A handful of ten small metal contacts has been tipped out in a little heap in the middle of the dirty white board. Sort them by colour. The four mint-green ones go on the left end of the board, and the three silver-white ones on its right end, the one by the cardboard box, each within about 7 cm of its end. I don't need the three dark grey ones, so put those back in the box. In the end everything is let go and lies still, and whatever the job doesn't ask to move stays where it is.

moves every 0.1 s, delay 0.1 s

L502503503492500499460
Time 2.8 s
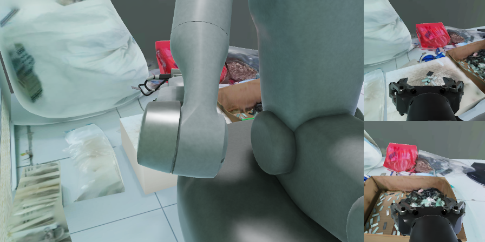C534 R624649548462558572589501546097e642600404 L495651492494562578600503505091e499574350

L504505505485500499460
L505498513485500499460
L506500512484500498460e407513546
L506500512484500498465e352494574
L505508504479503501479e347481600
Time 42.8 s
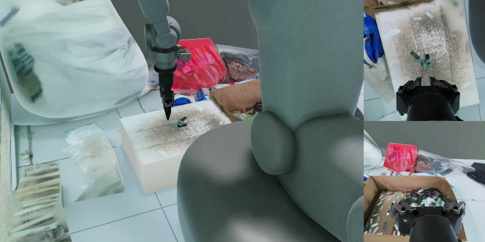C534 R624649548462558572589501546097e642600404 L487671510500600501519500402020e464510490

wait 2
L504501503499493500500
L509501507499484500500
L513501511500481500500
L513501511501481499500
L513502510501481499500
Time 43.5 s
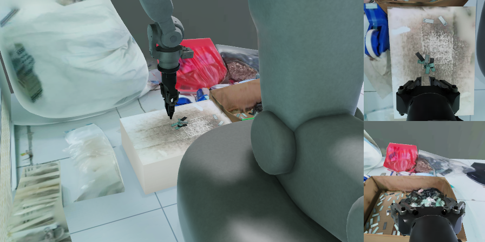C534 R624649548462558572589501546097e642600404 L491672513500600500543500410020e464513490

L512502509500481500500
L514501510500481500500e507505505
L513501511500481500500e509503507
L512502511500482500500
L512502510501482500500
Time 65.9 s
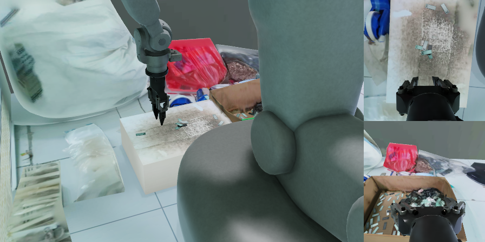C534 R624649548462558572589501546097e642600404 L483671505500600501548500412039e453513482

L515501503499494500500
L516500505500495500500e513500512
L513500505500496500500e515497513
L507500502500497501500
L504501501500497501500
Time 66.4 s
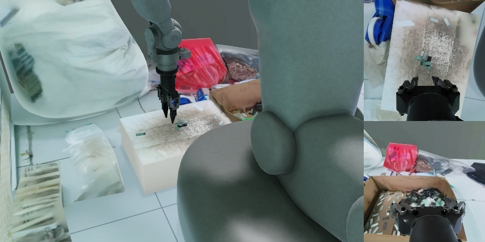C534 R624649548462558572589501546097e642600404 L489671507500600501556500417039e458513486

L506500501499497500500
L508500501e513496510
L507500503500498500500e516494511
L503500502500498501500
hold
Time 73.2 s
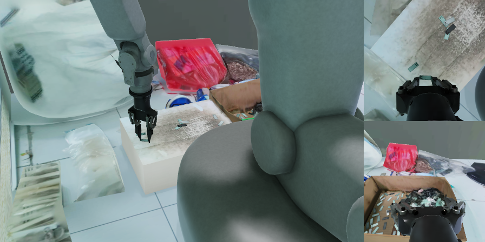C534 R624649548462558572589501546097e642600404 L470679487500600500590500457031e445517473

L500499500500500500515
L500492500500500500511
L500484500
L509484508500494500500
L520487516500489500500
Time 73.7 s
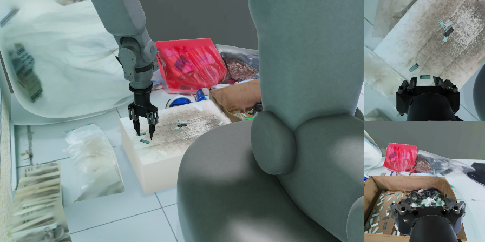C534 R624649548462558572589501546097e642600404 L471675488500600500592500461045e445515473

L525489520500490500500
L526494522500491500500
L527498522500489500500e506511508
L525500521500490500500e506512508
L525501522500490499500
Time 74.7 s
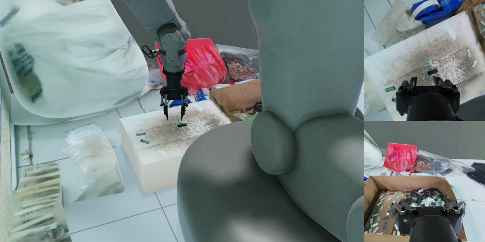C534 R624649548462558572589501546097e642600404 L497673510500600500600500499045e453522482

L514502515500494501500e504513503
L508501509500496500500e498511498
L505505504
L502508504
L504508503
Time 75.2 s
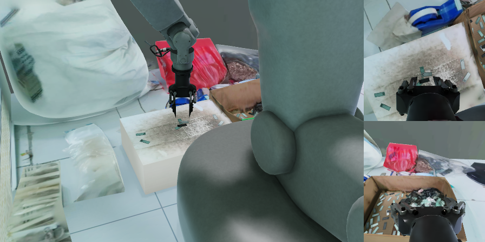C534 R624649548462558572589501546097e642600404 L502675514500600500600500505045e456527485

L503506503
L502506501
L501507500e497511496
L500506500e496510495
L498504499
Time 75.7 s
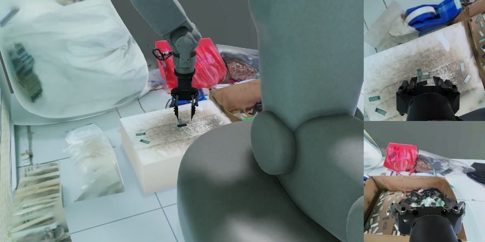C534 R624649548462558572589501546097e642600404 L503679515500600500600500505045e457530485

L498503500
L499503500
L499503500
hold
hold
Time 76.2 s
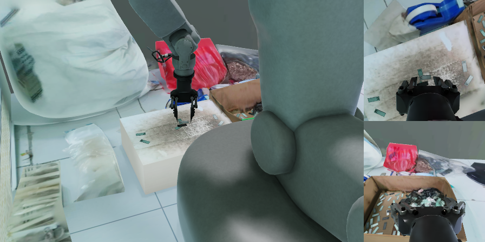C534 R624649548462558572589501546097e642600404 L502680515500600500600500505045e457532485

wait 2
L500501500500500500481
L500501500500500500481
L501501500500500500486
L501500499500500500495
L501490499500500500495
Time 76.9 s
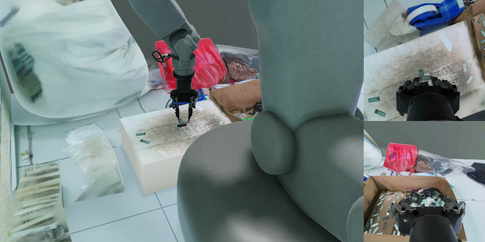C534 R624649548462558572589501546097e642600404 L502680515500600500600500505032e457531485

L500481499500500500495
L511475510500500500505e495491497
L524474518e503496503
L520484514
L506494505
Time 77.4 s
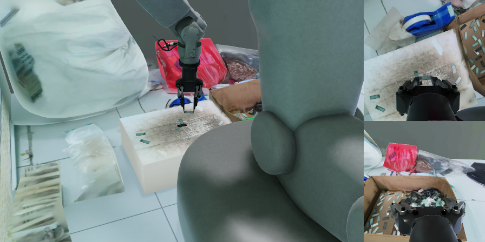C534 R624649548462558572589501546097e642600404 L509670520500600500600500505032e456529485

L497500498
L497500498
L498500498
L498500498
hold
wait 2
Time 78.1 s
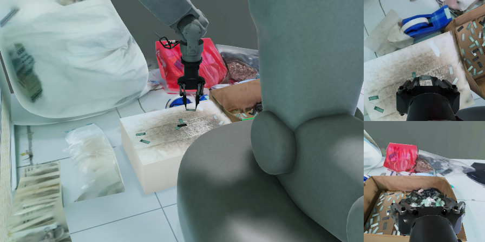C534 R624649548462558572589501546097e642600404 L508670520500600500600500505032e458529486

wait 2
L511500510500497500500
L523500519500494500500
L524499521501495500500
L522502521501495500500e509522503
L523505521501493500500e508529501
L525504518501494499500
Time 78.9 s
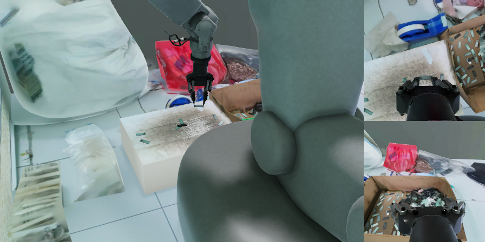C534 R624649548462558572589501546097e642600404 L518671528499600499599501516032e463535489

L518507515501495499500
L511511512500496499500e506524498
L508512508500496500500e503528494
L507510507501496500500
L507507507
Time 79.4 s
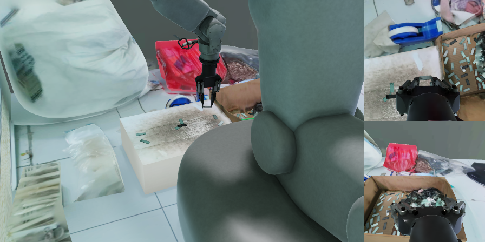C534 R624649548462558572589501546097e642600404 L524675532499600500597501523032e466546488

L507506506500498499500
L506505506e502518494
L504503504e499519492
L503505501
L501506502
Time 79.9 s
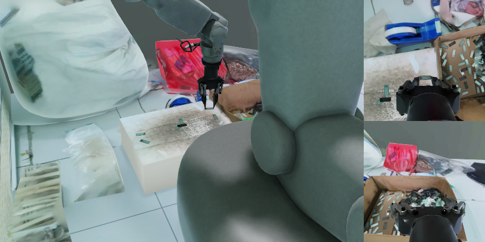C534 R624649548462558572589501546097e642600404 L526678534500600500597500524032e468552487

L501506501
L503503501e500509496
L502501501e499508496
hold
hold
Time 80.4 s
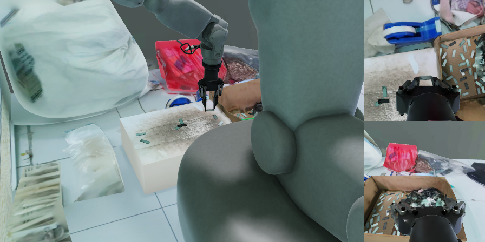C534 R624649548462558572589501546097e642600404 L526679534500600500597500524032e468554486

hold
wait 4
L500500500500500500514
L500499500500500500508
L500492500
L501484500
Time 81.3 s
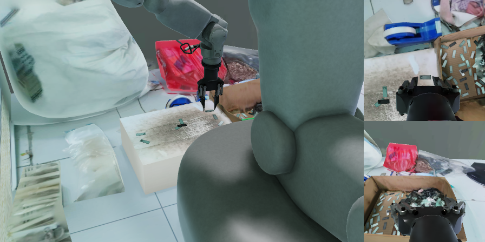C534 R624649548462558572589501546097e642600404 L526679534500600499597500524040e466554485

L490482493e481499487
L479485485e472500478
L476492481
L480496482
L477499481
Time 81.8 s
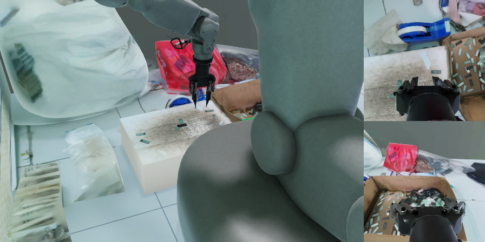C534 R624649548462558572589501546097e642600404 L516673528500600500597500525040e456552478

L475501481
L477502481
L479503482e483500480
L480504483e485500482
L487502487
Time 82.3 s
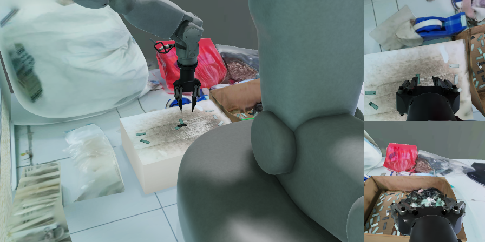C534 R624649548462558572589501546097e642600404 L503674520500600500597500525040e447550469

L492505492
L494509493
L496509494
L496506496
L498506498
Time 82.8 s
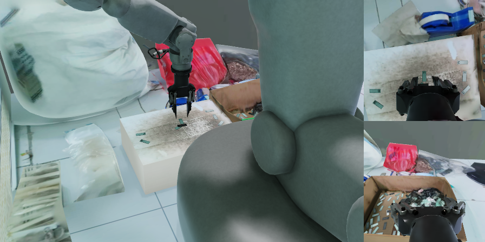C534 R624649548462558572589501546097e642600404 L500676517500600500597500524040e445550466

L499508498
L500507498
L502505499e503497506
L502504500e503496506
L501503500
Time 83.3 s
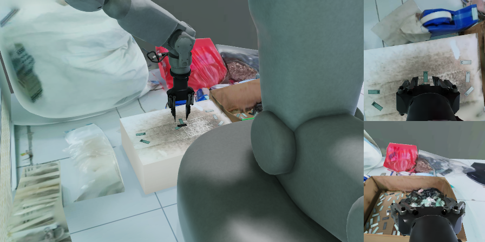C534 R624649548462558572589501546097e642600404 L500679517500600500597500524040e446551467

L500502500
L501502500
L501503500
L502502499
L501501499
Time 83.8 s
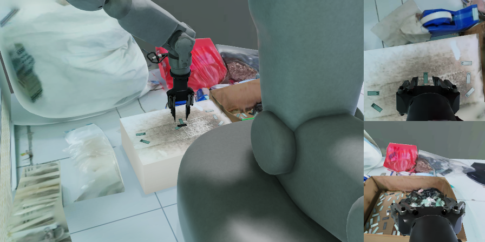C534 R624649548462558572589501546097e642600404 L499680517500600500597500525040e446551467

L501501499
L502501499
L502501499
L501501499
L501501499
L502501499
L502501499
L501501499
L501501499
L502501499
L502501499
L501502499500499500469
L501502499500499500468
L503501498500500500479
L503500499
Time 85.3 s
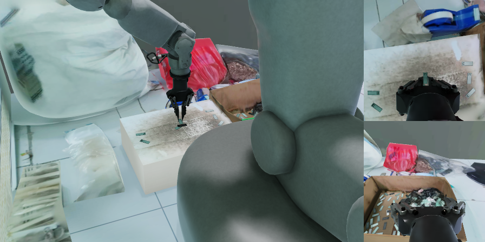C534 R624649548462558572589501546097e642600404 L499680517500600500597500525012e446551467

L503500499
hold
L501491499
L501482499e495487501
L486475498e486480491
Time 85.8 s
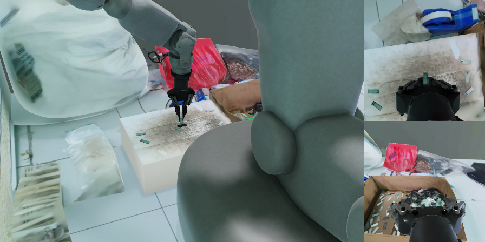C534 R624649548462558572589501546097e642600404 L500677517500600500597500525012e445549466

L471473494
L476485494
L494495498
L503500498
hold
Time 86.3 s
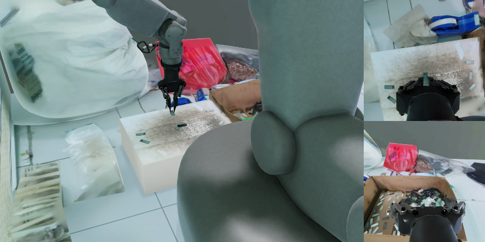C534 R624649548462558572589501546097e642600404 L492670515500600500597500525012e439543461

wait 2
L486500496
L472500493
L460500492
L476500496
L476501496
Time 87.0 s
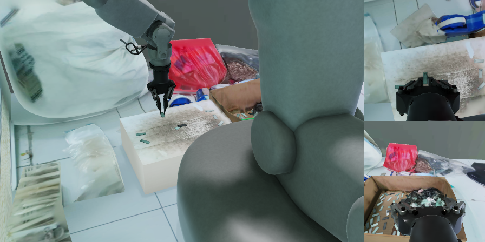C534 R624649548462558572589501546097e642600404 L481670512500600500597500525012e436540456

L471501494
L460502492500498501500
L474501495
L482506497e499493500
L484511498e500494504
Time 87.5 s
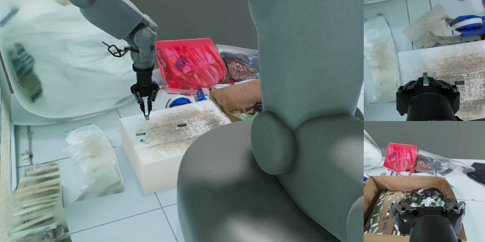C534 R624649548462558572589501546097e642600404 L469672509500600500597500525012e433538450

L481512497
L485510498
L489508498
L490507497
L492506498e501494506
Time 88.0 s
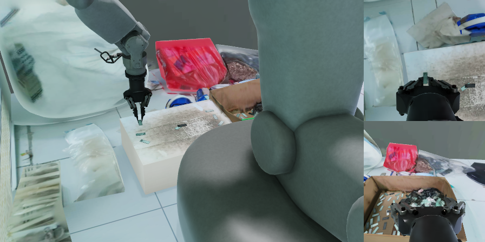C534 R624649548462558572589501546097e642600404 L464676509500600501597500525012e433537451

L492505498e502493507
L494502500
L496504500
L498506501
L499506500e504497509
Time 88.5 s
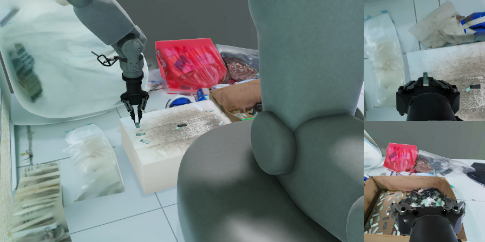C534 R624649548462558572589501546097e642600404 L462679508500600500597500525012e434536453

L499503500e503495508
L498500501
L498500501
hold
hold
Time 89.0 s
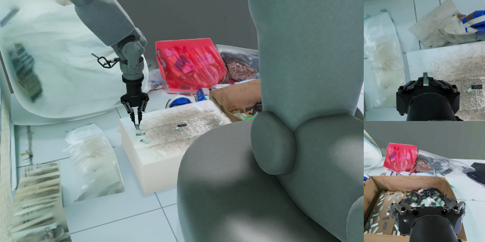C534 R624649548462558572589501546097e642600404 L461680508500600500597500526012e434535455

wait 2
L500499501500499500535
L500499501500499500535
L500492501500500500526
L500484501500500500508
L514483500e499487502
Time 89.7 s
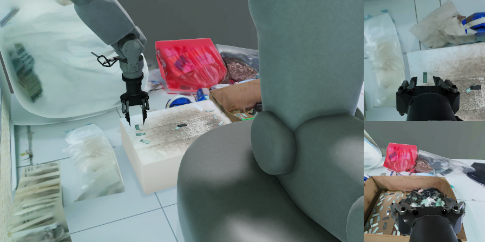C534 R624649548462558572589501546097e642600404 L461677508500600500596500526046e434534455

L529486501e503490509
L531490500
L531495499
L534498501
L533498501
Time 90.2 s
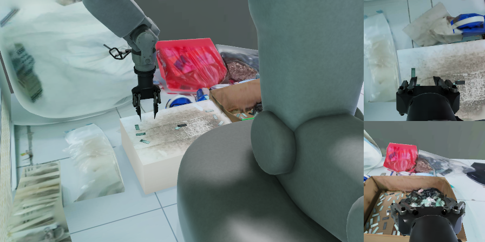C534 R624649548462558572589501546097e642600404 L475672509499600500596501527046e436532459

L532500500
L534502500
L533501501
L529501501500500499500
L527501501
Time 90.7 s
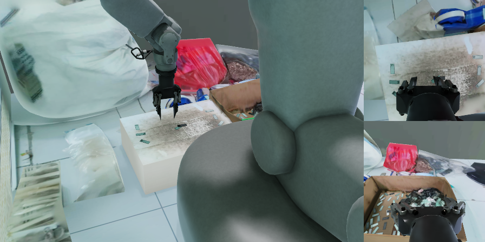C534 R624649548462558572589501546097e642600404 L490673510500600500596500527046e440535466

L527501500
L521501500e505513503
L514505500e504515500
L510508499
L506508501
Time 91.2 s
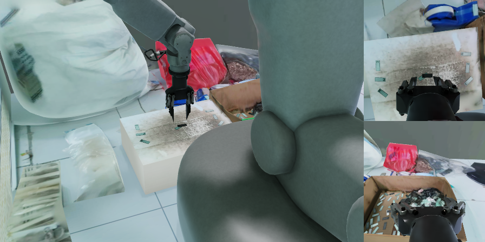C534 R624649548462558572589501546097e642600404 L500675509500600500596500527046e444540469

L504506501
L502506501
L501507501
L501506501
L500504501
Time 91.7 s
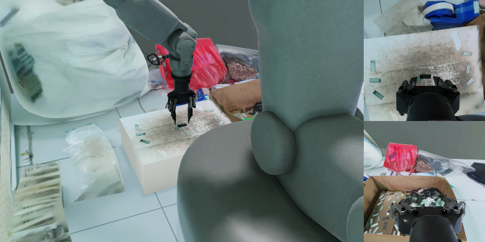C534 R624649548462558572589501546097e642600404 L501678509500600500596500527046e445542470

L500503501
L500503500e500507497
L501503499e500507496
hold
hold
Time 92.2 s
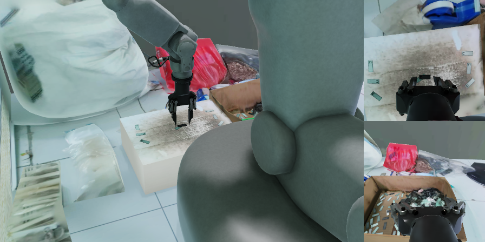C534 R624649548462558572589501546097e642600404 L501679509501600500596499527046e445544469

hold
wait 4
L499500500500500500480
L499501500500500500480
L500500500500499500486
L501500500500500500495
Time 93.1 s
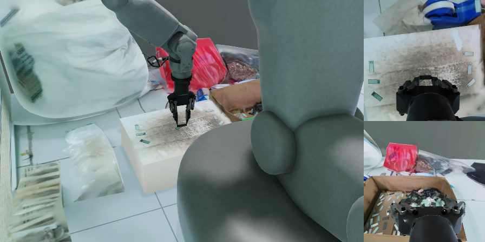C534 R624649548462558572589501546097e642600404 L501679510500600500596500527032e445544469

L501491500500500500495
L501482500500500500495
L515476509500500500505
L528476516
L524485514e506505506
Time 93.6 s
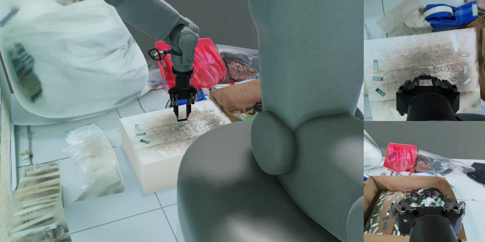C534 R624649548462558572589501546097e642600404 L506671513499600500596501527032e445542470

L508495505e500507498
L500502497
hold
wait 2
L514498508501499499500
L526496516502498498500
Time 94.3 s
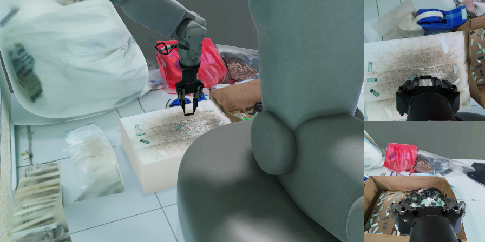C534 R624649548462558572589501546097e642600404 L508670514500600500596500528032e447544472

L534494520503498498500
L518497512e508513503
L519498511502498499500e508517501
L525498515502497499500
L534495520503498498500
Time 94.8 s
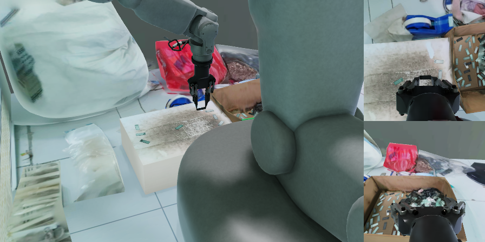C534 R624649548462558572589501546097e642600404 L523668523502600505595496532032e453550476

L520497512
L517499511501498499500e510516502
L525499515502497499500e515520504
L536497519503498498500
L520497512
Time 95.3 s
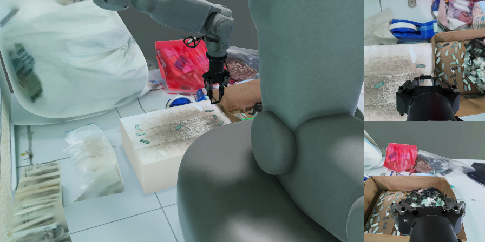C534 R624649548462558572589501546097e642600404 L535667530504600509594493534032e460556480

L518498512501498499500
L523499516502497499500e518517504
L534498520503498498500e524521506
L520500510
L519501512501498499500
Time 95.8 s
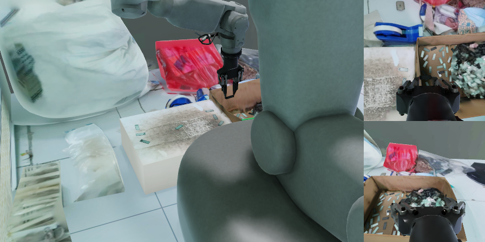C534 R624649548462558572589501546097e642600404 L546666537506599512593490536032e470561483

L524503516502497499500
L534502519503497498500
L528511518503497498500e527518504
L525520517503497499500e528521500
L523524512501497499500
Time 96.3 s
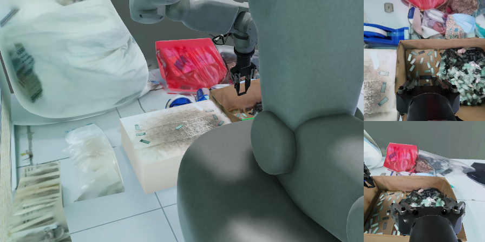C534 R624649548462558572589501546097e642600404 L559671546507598517590486540032e481567486

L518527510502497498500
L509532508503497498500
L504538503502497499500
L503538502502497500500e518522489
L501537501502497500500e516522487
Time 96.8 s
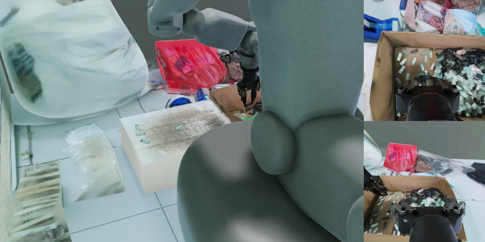C534 R624649548462558572589501546097e642600404 L566686550509597523588482543032e491575484

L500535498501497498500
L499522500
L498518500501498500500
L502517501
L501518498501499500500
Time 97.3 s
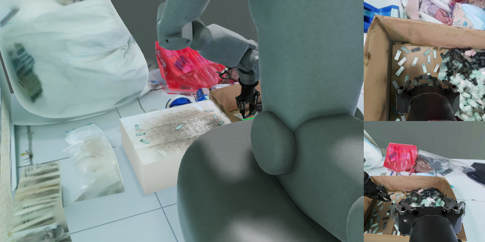C534 R624649548462558572589501546097e642600404 L566699550510596525586479546032e497582480

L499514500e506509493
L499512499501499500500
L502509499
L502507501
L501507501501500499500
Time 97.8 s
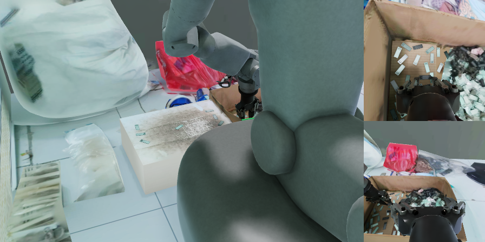C534 R624649548462558572589501546097e642600404 L565705550510596526585478547032e500585478

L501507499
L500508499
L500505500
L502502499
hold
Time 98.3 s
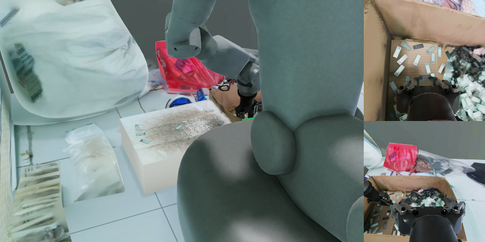C534 R624649548462558572589501546097e642600404 L565707550511596527585477547032e501586477

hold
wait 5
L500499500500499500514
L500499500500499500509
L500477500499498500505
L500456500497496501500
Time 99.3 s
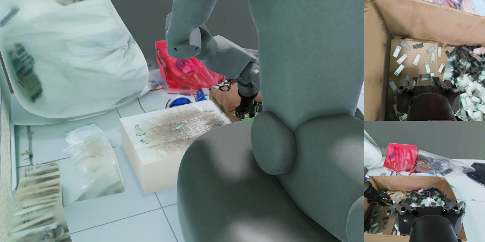C534 R624649548462558572589501546097e642600404 L565705548509596525585479549041e499584478

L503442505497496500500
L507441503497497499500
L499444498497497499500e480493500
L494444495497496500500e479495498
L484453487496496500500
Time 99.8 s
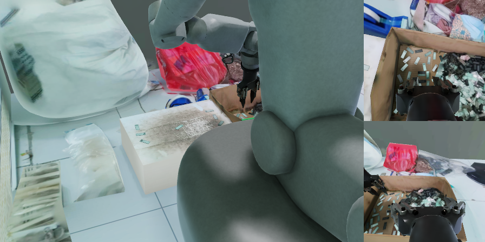C534 R624649548462558572589501546097e642600404 L562678547505598519581484556041e488579479

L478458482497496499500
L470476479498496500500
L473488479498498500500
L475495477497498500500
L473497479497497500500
